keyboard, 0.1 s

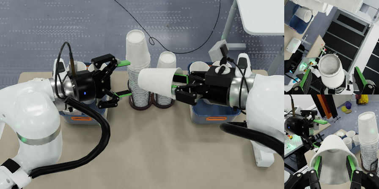R 72 621 446, -86 31 40, 49 33 81, 56. L -46 632 475, 87 25 41, 1 -86 51, 89. Camera 1058, -1 83 55, 100 2 0

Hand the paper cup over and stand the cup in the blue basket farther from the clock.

R> d19 f13 w10 k3 q2 l5 L> a6 r2 s3 i1
